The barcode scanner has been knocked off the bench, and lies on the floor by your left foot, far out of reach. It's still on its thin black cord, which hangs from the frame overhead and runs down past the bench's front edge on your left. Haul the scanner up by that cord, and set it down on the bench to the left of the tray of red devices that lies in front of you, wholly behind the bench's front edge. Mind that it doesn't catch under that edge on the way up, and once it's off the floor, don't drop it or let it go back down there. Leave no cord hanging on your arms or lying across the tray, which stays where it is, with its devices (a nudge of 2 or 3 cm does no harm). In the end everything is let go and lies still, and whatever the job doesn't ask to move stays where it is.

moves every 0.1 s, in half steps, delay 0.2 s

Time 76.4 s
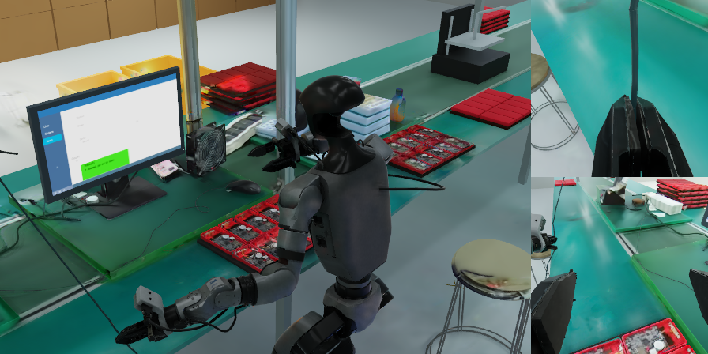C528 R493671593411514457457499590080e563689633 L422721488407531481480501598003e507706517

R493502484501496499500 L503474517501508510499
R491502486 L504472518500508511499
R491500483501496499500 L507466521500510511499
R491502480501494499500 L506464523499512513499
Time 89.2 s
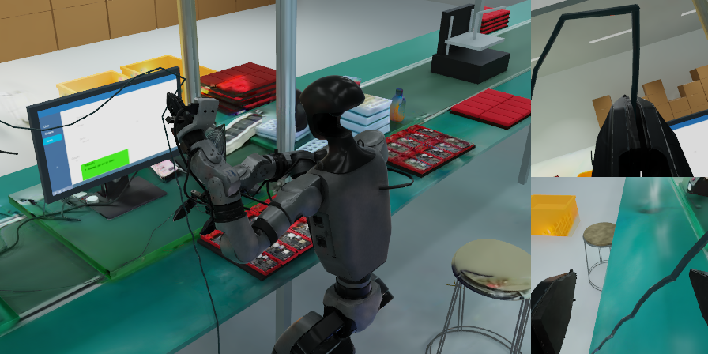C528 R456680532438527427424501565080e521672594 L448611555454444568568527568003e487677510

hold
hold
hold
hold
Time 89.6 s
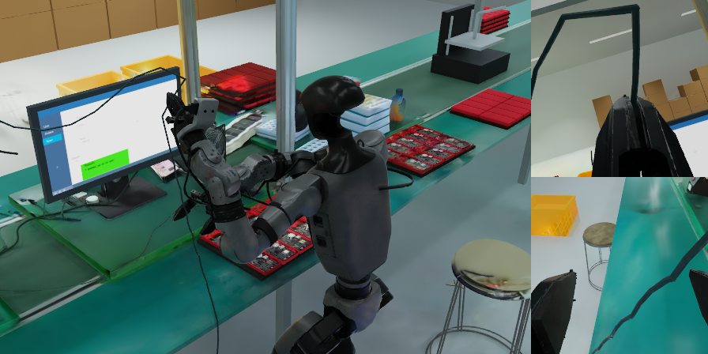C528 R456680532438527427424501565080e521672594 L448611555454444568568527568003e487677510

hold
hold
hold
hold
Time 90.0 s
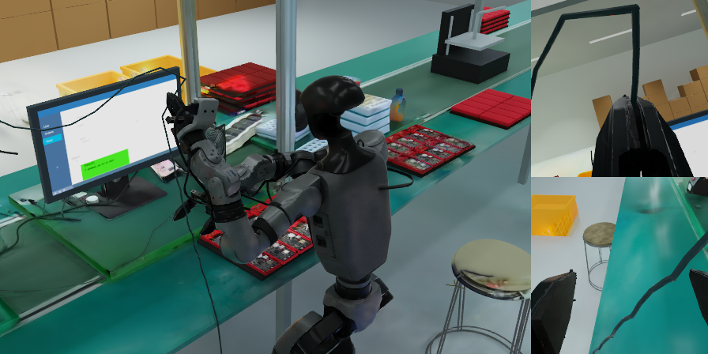C528 R456680532438527427424501565080e521672594 L448611555454444568568527568003e487677510

hold
hold
hold
hold
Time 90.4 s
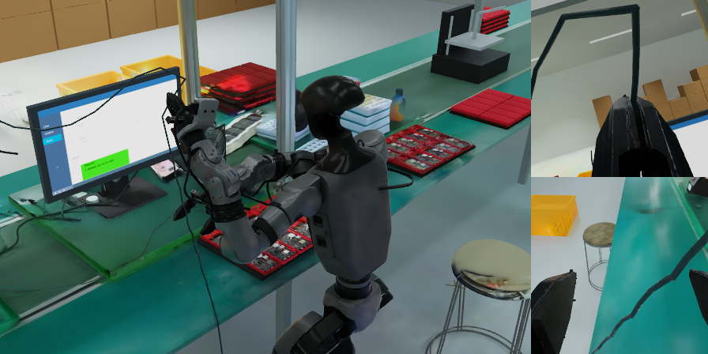C528 R456680532438527427424501565080e521672594 L448611555454444568568527568003e487677510

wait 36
R500500500500498500460
R499500501500498500460
R499500501500500500460
R499500501501500501460
R500500500501500501465
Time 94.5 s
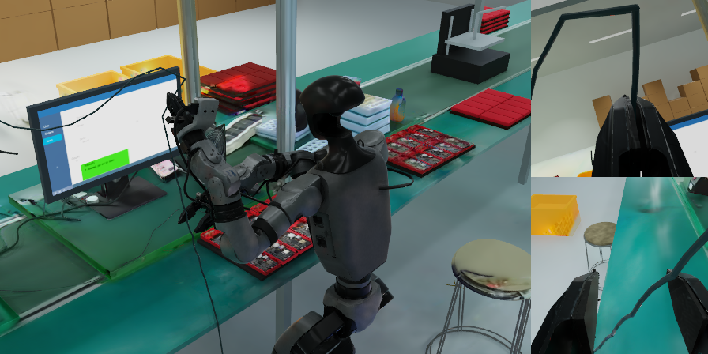C528 R456681532438527426424501565041e521672594 L448611555454444568568527568003e487677510

R499498499500500500483
R500500497
hold
hold
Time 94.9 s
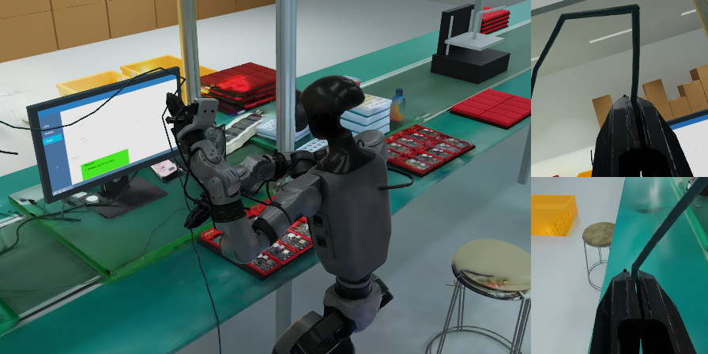C528 R455681532438527427424501565003e521672594 L448611555453444568568527568003e487677510

hold
hold
hold
hold
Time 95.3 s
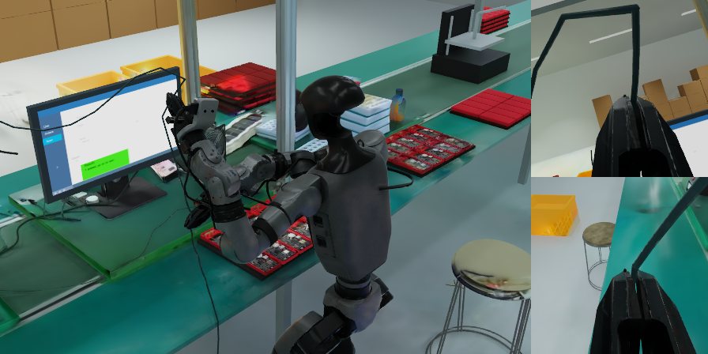C528 R455680532438527427424501565003e521672593 L448611555453444568568527568003e487677510

hold
hold
hold
hold
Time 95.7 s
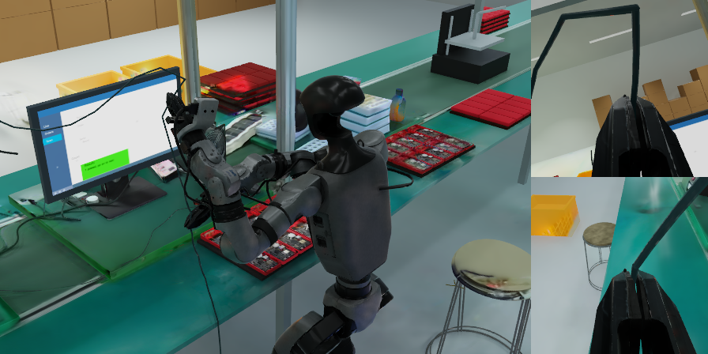C528 R455680532438527427424501565003e521672593 L448611555453444568568527568003e487677510

hold
L503506489499500499540
L504510479497500494540
L501516479496500493540
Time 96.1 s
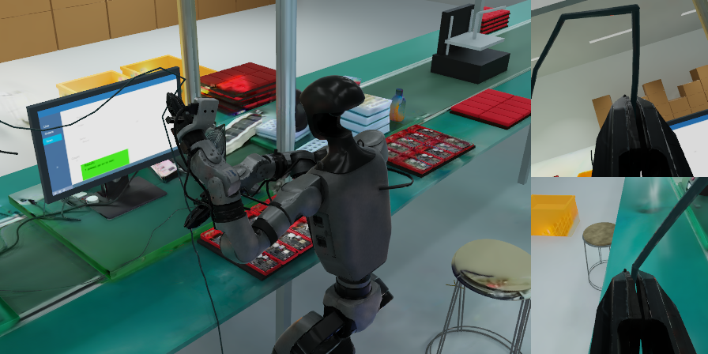C528 R455681532438527427424501565003e521672593 L449610554454443568567527568008e487677510

L499522479496502490540
L501522476497502489533
L503524472494502486518
L503524472494502486505
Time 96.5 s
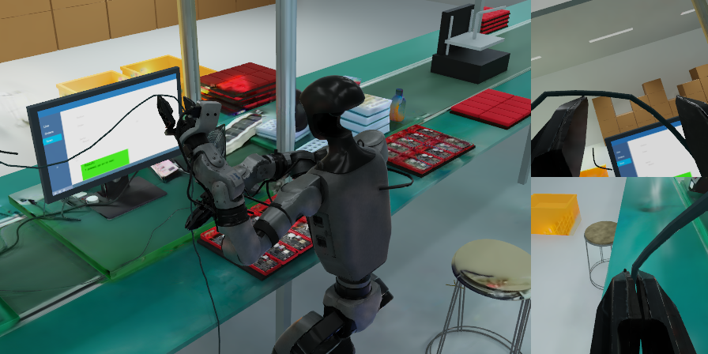C528 R456681532438528426424501564003e521672593 L450611550453445569568527568069e488678509

L503522475496502487500
R500494503 L503522475496502487500
R500492503 L501524476494502486500
R501488501499500501498 L501526473494502486500
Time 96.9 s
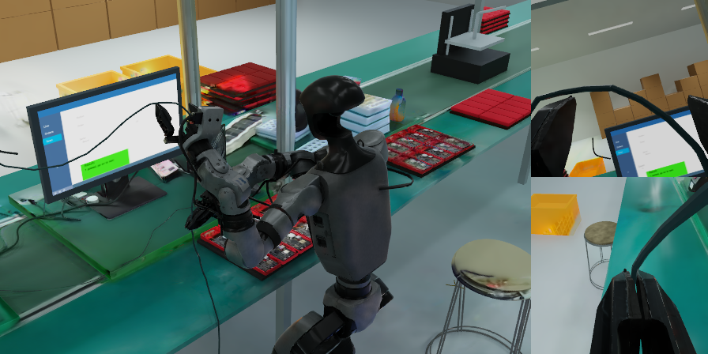C528 R456681532438527426424501565003e521672593 L452613545451448570570525567079e490679508

R500488500 L503526472494502486500
R500486500497500503498 L501524473496502487500
R501482501 L500524475496502487500
R501478501496500504498 L500526475496502487500
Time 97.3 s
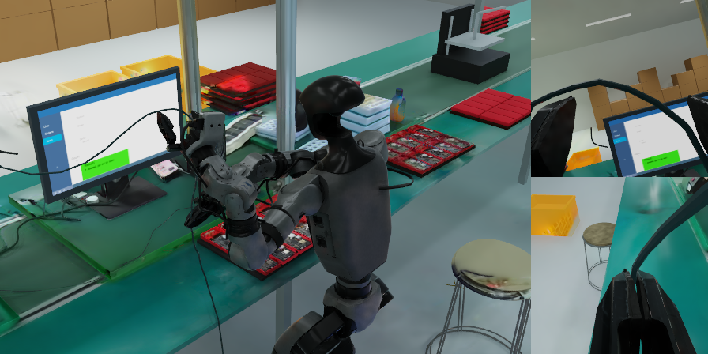C528 R455680532438527427424500565003e521671594 L453616540449452572572523566079e492679506

R503474500496500504498 L500528472494500486500
R503472500494500503498 L500526469494500486500
R503472500494500503498 L499524473494500486500
R503472500494500503498 L499526473494500486500
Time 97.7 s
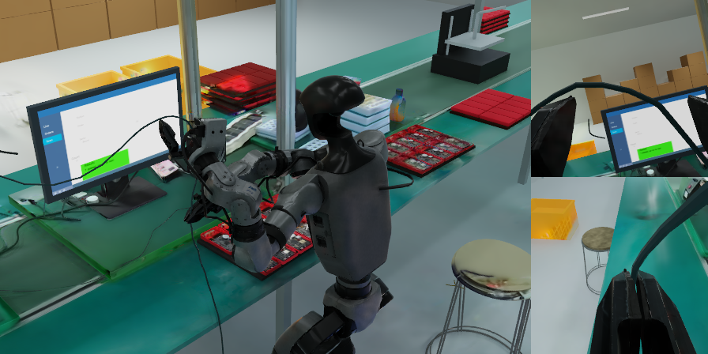C528 R455677533436524427424499565003e521671594 L455618536449455573574521564079e494679504

R504472499494500503498 L500530475494500486500
R504470501493500504498 L501530473494500486500
R504470501493500504498 L501530473494500486500
R503470500494500503498 L501528476494500486500
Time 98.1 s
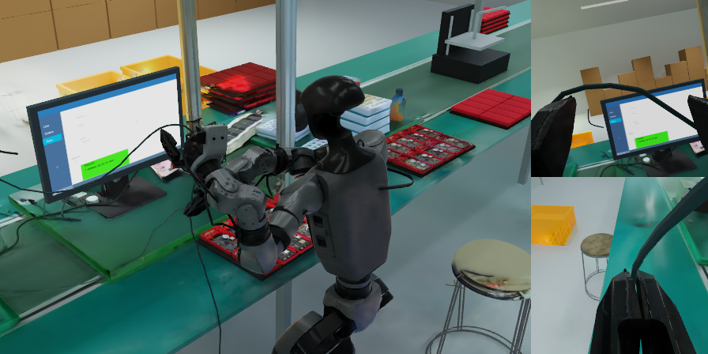C528 R455672533435521427425498566003e521670595 L456621531447460575575518563079e497679502

R503472500493500501498 L500530477496500484500
R503470500493500501498 L503534480494500483500
R504470501493500501498 L503538480494500483500
R504468501494500503498 L503538480494500483500
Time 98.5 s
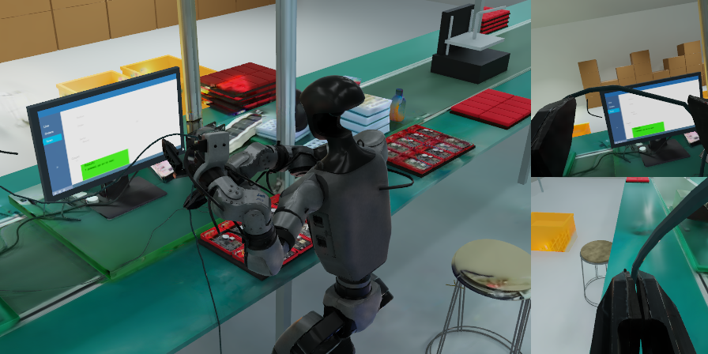C528 R455668534434517427425498566003e521669596 L457625526445464576576516563079e501679501

R504472501494500503498 L503534483494500483500
R503472500493500504498 L501536487494500483500
R503470500493500504498 L503538489494500483500
R504468501493500504498 L504542490494500483500
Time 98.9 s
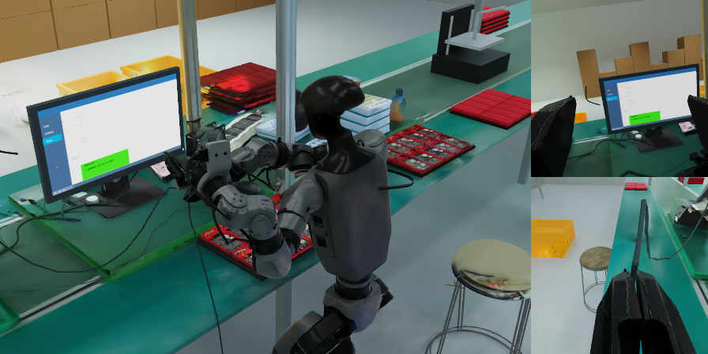C528 R456664534433514427426499567003e521668596 L458629523443469576577512562079e505679499

R504464501493500504498 L503544492493502482500
R504468501493500504498 L503540494491502483500
R503470500494500503498 L503540497491500483500
R503470503494500503498 L503540494494500483500
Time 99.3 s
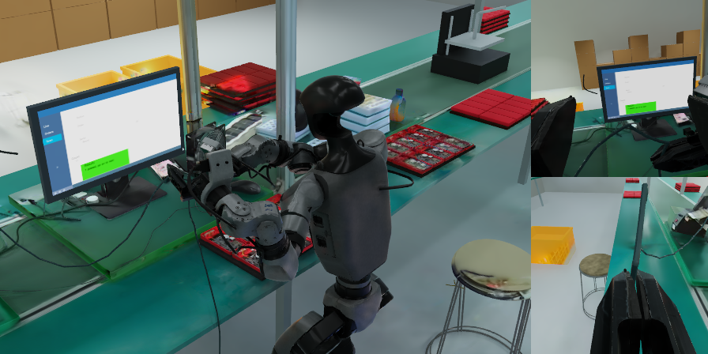C528 R456659534433510427426498568003e520668597 L460634521442474577578508562079e508681498

R503468503494500503498 L504544496494500483500
R503470503493500504498 L506546497493500482500
R504472501494498503498 L504542499491500483500
R503470503493500504498 L504540499491500483500
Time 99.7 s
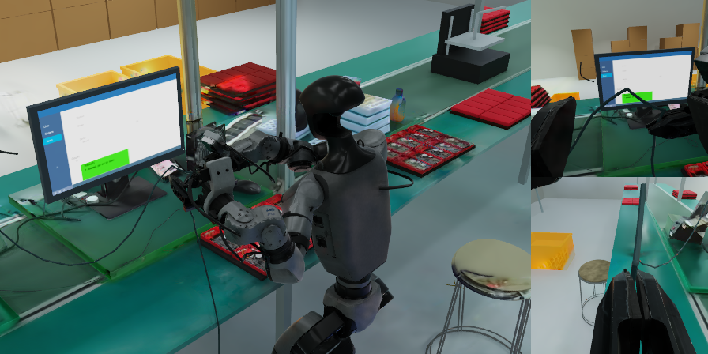C528 R456655535432507427427498568003e520666597 L461640519441479578579504561079e511682498

R503466503493500504498 L506542497491500483500
R503466503493500504498 L507544496493500484500
R504466501493500504498 L507544496493500484500
R503470503493500504498 L506540497493500484500
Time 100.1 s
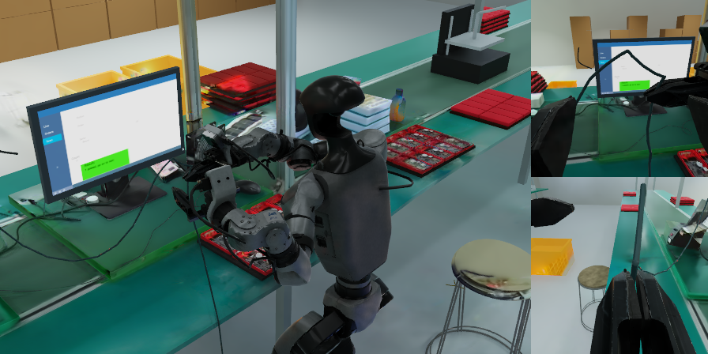C528 R456651535431504427427498569003e520665597 L462646518440485578579500561079e515683498

R503468503493500504498 L506538497491500483500
R503466503493500504498 L507540496491500483500
R503466503493500504498 L507542496494500483500
R501468504493500504498 L508542494494500483500
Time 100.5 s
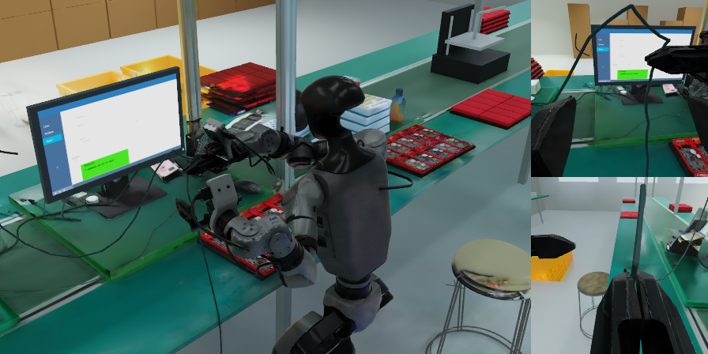C528 R456647535431500427427498569003e520664597 L463651517439491579579496561079e518684498

R500470506493500504498 L508538497493502484500e531492497
R500470506492500503498 L508538497493500484500e534490497
R500470506493500501498 L510538499494502486500
R500468506494502503498 L511536497494502486500
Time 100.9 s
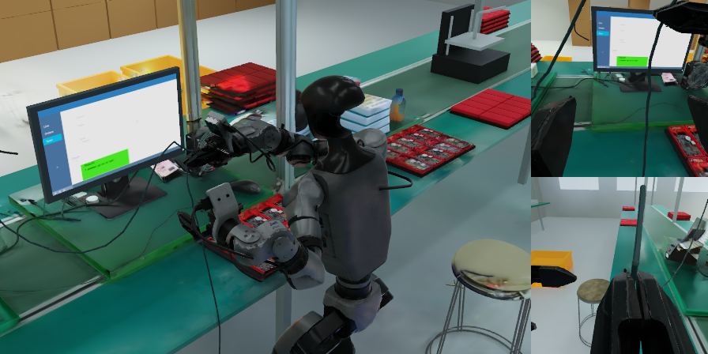C528 R457642535431496428428498569003e520662596 L464657516438498579579492561079e522685498

R500468508493502504498 L511538497491502486500
R500472508492502503498 L510536496491500486500
R500470508492500503498 L510538496491500486500
R500470506494500503498 L511538497491502486500e531486500
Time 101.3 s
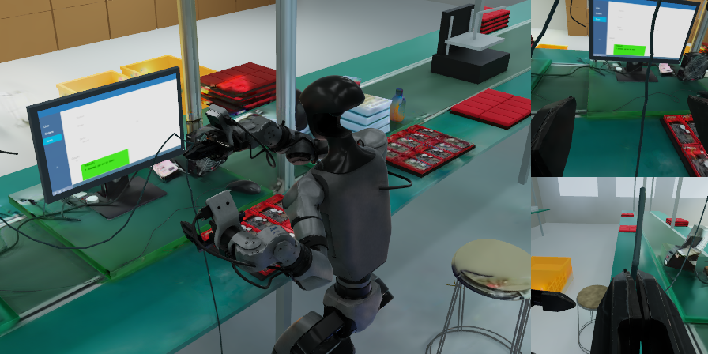C528 R457638536431493428428498570003e520661596 L465663516440502580579488560079e525685498

R500468506494500503498 L511540497491502486500e533484499
R500470506493502504498 L513536499493502487500
R500472508493502504498e499496493 L510532499494502489500
R500470508493502504498 L511534497491502489500
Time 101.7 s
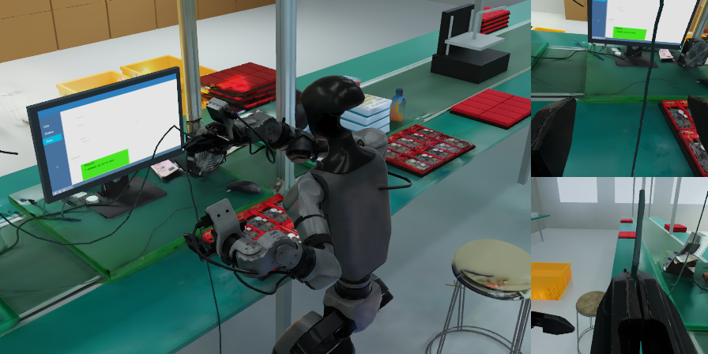C528 R457633536431490429428498570003e520659596 L466669515441510580579486560079e529684498

R500470506496502504498 L511536497489502489500
R500472506496500504498 L513538499489500489500e527486501
R500474506 L513538499489500489500e528482500
R500474506494502503498 L513534501490502490500
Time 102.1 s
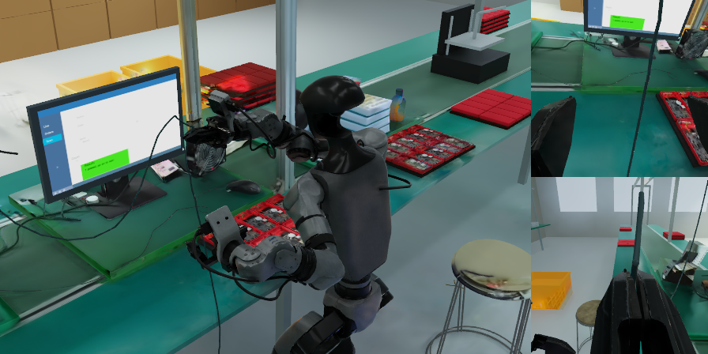C528 R457629537431485430429499570003e520658595 L467675515443515581579485559079e530684499

R499472507496502504498 L511530503491504492500
R497472508493502504498 L511534500489502492500
R500472506496502504498 L514538497487502490500
R500470508493502504498 L514538500487502490500e520482500
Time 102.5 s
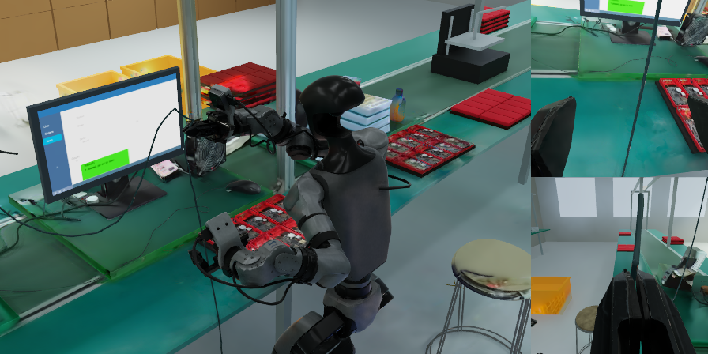C528 R457625537430483430429499571003e520656594 L468680516445521581580484558079e533683499

R500472508496502504498 L513534499489502492500e521478499
R499472510493502504498 L511532500489502492500
R500470508494502503498 L511530503493502493500
R500468508493502504498 L513534499490502490500
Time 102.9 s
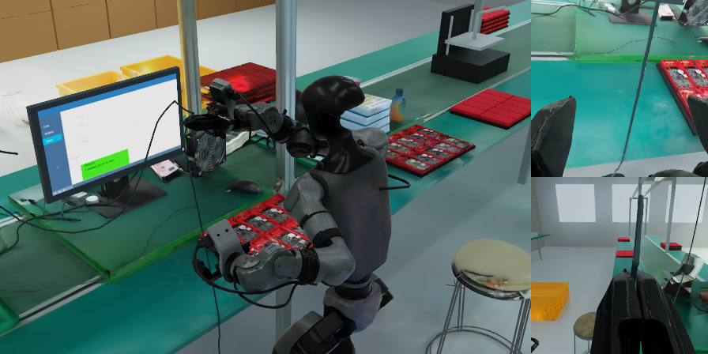C528 R457621537430479431430499571003e520654593 L470687516448529580580485557079e535682499

R500470506493500504498 L513536499487502490500
R499472510493500504498 L511532497489502492500
R500472508494500503498 L511532500490502493500e514484500
R500470508494502503498 L510534501490500493500e514482500
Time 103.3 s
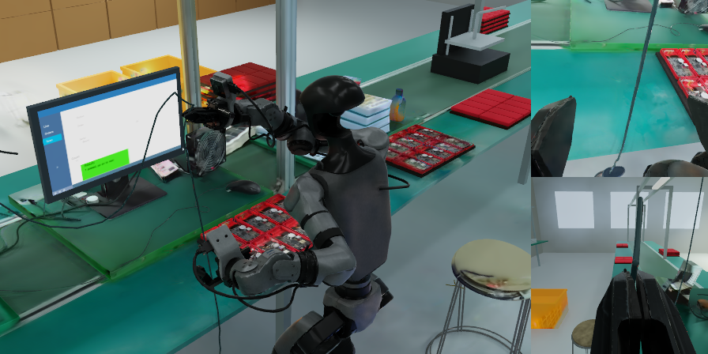C528 R457616538430475432431499572003e521652593 L470692517451534580581484556079e536682499

R500468508493502504498 L508534500492500494500
R500470511493502504498 L508532503494500494500
R500472511494500503498 L508530500492500494500
R500472508494500503498 L506532500493498493500
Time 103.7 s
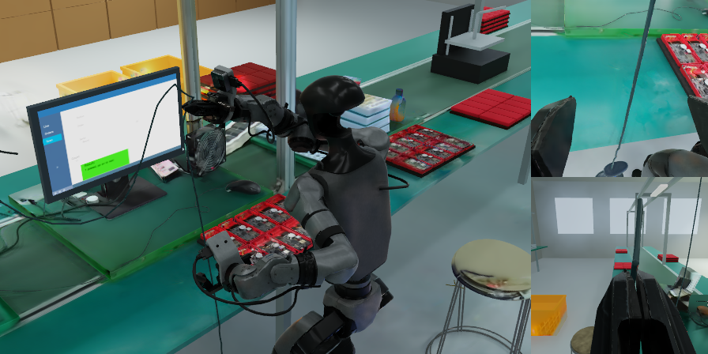C528 R457612538431472434431499573003e521649591 L471698518454539580582485555079e537681499

R499472510494500503498 L504532504494498494500
R500470511493502504498 L504534504494498494500e506494500
R500470511494502506498 L504534504493500496500e506492500
R501472510494502506498 L504530504493500496500
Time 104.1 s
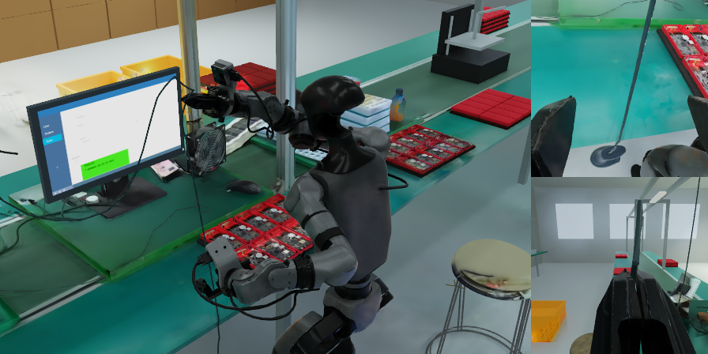C528 R457608538431469434431499573003e522647590 L471703520455542579582485555079e536683500

R500476511 L501528504
R499482510 L500532503496498496500
R499484510 L500532506
R499484510496500501498 L500534503496496496500
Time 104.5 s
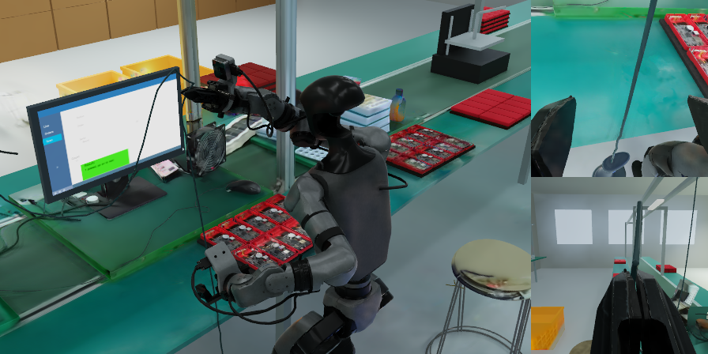C528 R457604539431466436432499573003e523645589 L470709522456544579583485554079e536683500

R500484508 L501530501
R500488508 L501530501
R501492507 L500528503
R501492507 L500526503
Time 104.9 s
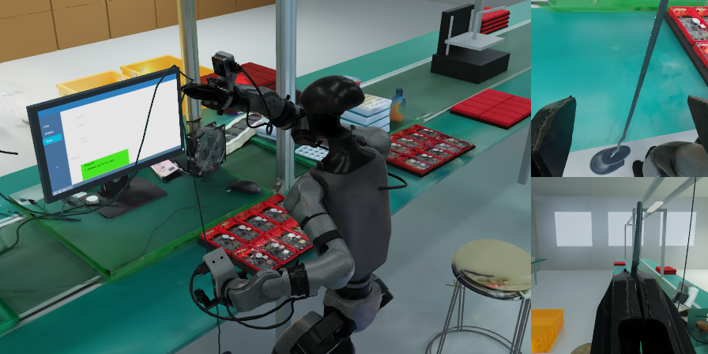C528 R457603539431466436432500573003e523643589 L469714524457545578583485554079e535686501

R501492507 L501524501
R501492507 L503522500
R500494506 L503522500
L503520500
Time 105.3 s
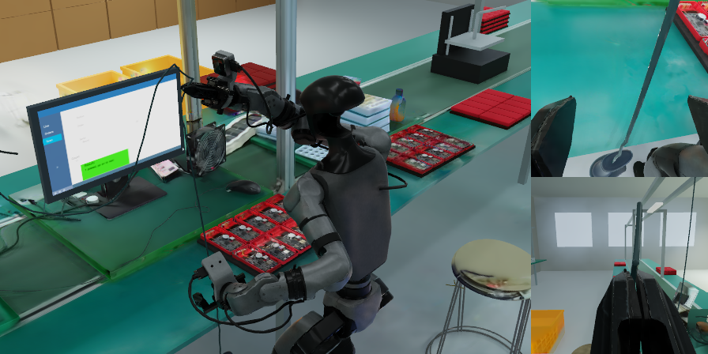C528 R457602540432465436432500573003e523643589 L468718526457545578583485555079e534688502

L504514496
L504512496
L504512496
L504512499
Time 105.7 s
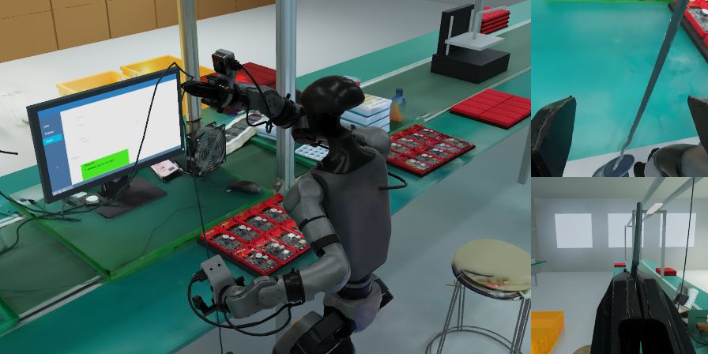C528 R457602540431465436432500573003e523643589 L468721527457545578582485555079e533690502

L504512499
L504512499
L503514497
L504514496
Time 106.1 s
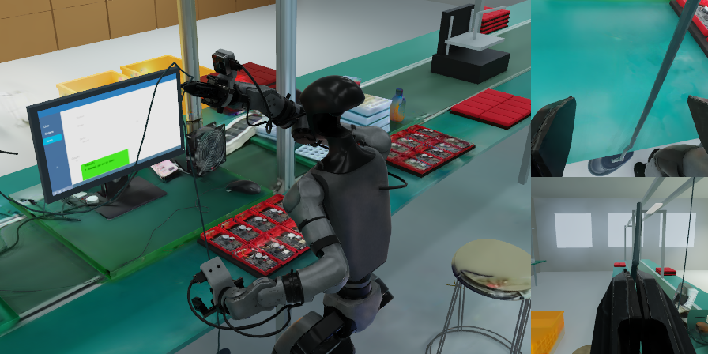C528 R457602540431465436432500573003e523643589 L467722528456545578582485555079e533691503

L504514496
L504512499
L504512499
L504512499
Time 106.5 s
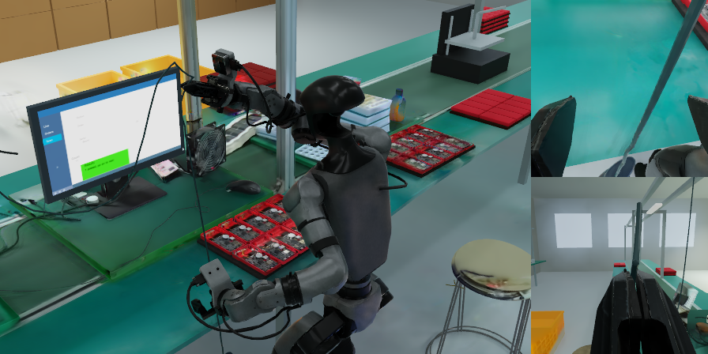C528 R457602540431465436432500573003e523643589 L467724528456545578582485555079e532692503

L504512499
L506510497
L506508497
L506504494
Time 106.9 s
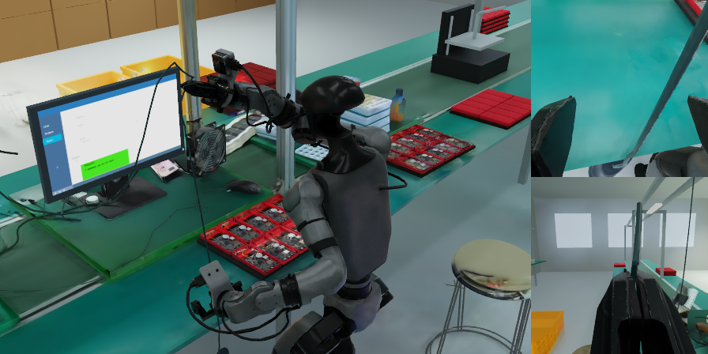C528 R457602540431465436432500573003e523643589 L466726529456545578582485555079e532693504

L506504494
L506502494
L506502494
L506502494
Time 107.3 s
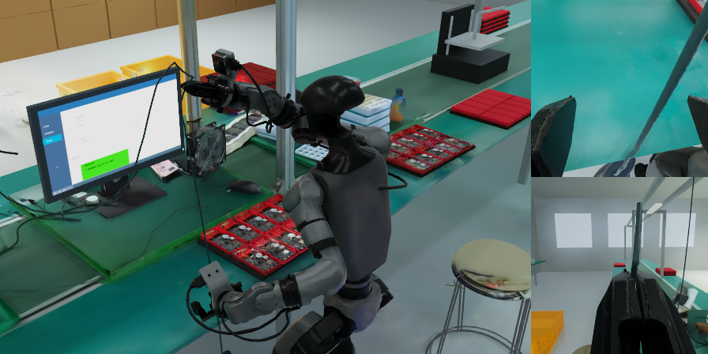C528 R457602540431465436432500573003e523643589 L466726529456545578582485555079e532693504

L504500496
hold
hold
hold
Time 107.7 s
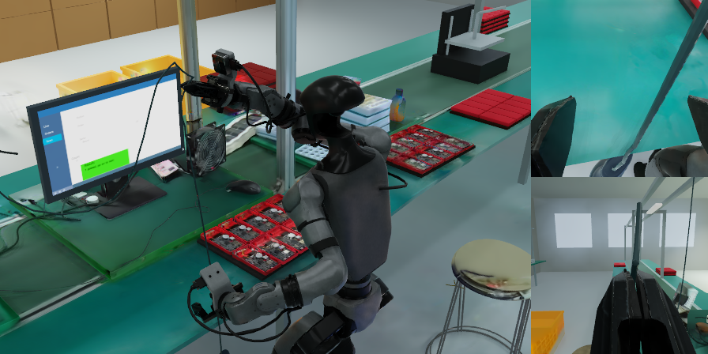C528 R457602540431465436432500573003e523643589 L467727529456546577582485556079e532693504

hold
hold
hold
hold
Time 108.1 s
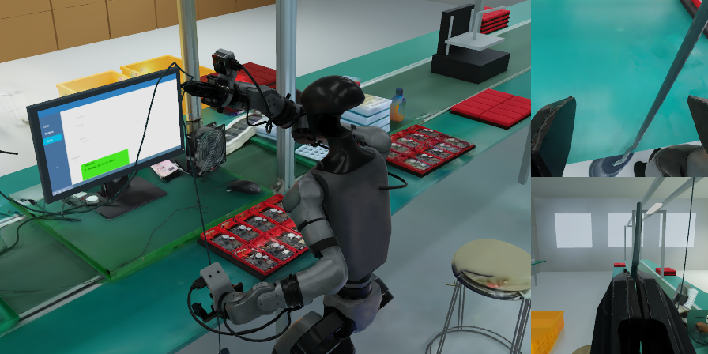C528 R457602540431465436432500573003e523643589 L467727529456546577581485556079e532693504

hold
hold
hold
hold
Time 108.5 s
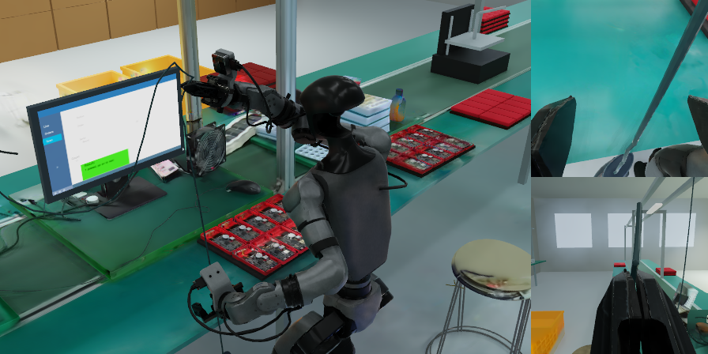C528 R457602540431465436432500573003e523643589 L467727529456546577581485556079e532693504

hold
hold
hold
hold
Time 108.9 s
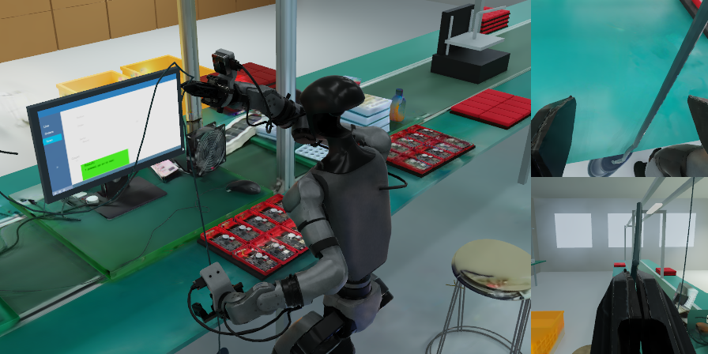C528 R457602540431465436432500573003e523643589 L467727528456546577581485556079e532693504

hold
hold
hold
hold
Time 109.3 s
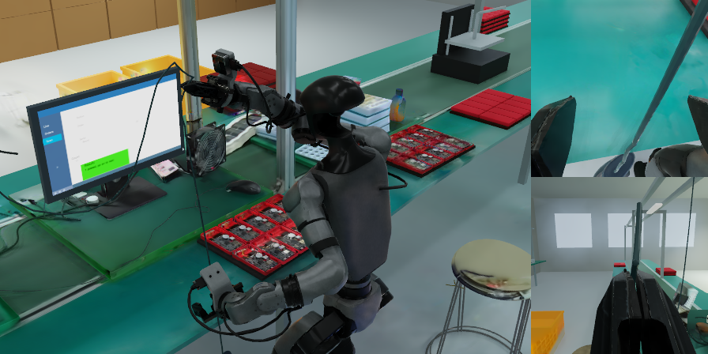C528 R457602540431465436432500573003e523643589 L467727528456546577581485556079e532693504

hold
hold
hold
hold
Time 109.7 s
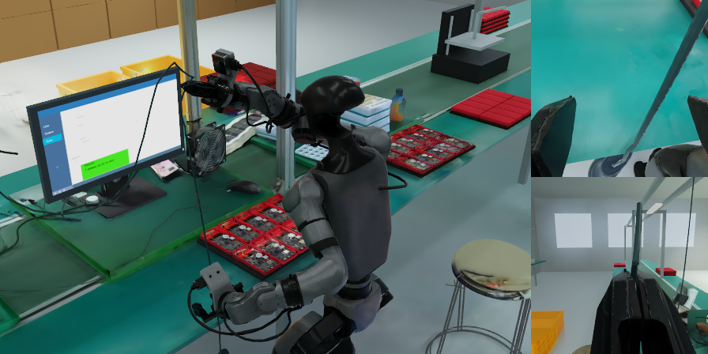C528 R457602540431465436432500573003e523643589 L467727528456546577581485556079e532693504

hold
hold
hold
hold
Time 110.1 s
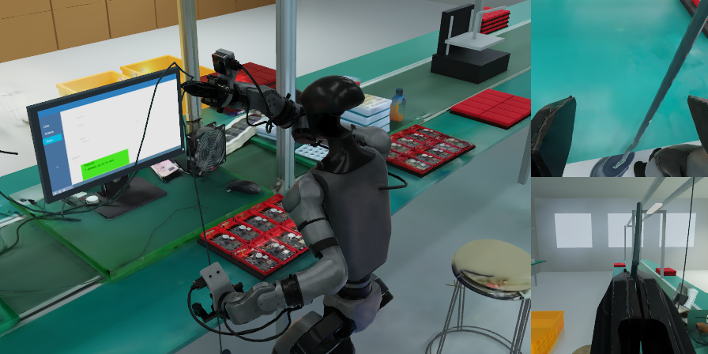C528 R457602540431465436432500573003e523643589 L467727528456546577581485556079e532693504

hold
hold
hold
hold
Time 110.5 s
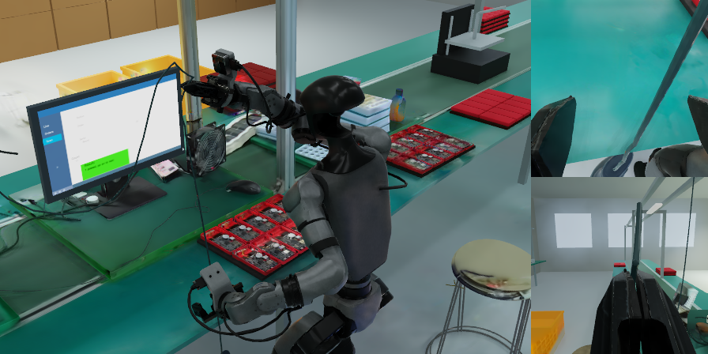C528 R457602540431465436432500573003e523643589 L467727528456546577581485556079e532693504

hold
hold
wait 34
L500500500500502500460
L500500500500500500460
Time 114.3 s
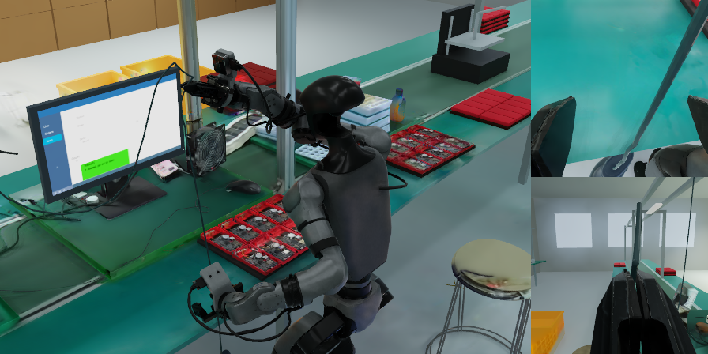C528 R457602540431465436432500573003e523643589 L467727528456546577581485556079e532693504

L500500500500500500460
L499500501500500500460
L499500501500500500467
L499500501500500500485
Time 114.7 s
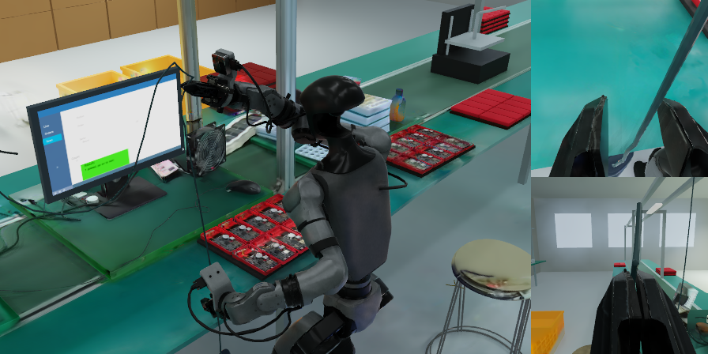C528 R457602540431465436432500573003e523643589 L467727528456546577581485556025e532693504

hold
hold
hold
hold
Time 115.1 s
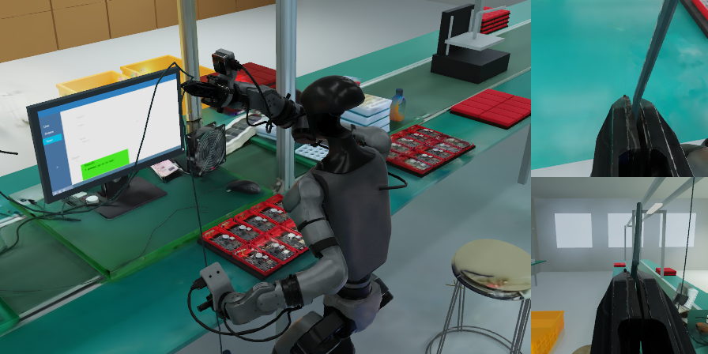C528 R457602540431465436432500573003e523643589 L467727528456546577581485556003e532693504

hold
hold
hold
hold
